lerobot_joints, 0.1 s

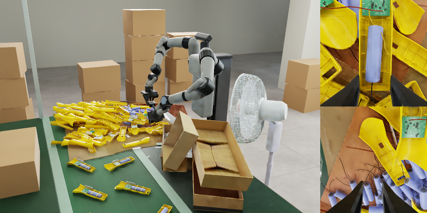R joints -78 61 -95 -125 8 44 -47, 317 -171 122, 1 0 -100, 99 13 1, 24. L joints -47 48 -78 -112 32 26 -18, 349 -5 49, 10 -61 -78, -99 -17 0, 38. Camera 923 1694 814, -33 -88 -34, -94 35 0
{"right_j1.pos": -78.5, "right_j2.pos": 61.4, "right_j3.pos": -95.4, "right_j4.pos": -125.3, "right_j5.pos": 8.0, "right_j6.pos": 44.2, "right_j7.pos": -47.5, "right_grip.pos": 27, "left_j1.pos": -46.6, "left_j2.pos": 48.3, "left_j3.pos": -77.8, "left_j4.pos": -112.5, "left_j5.pos": 31.9, "left_j6.pos": 26.3, "left_j7.pos": -18.0, "left_grip.pos": 42}

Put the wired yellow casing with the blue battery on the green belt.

{"right_j1.pos": -78.5, "right_j2.pos": 61.4, "right_j3.pos": -95.4, "right_j4.pos": -125.3, "right_j5.pos": 8.0, "right_j6.pos": 44.2, "right_j7.pos": -47.5, "right_grip.pos": 27, "left_j1.pos": -50.3, "left_j2.pos": 52.8, "left_j3.pos": -77.5, "left_j4.pos": -117.1, "left_j5.pos": 35.6, "left_j6.pos": 28.0, "left_j7.pos": -17.5, "left_grip.pos": 30}
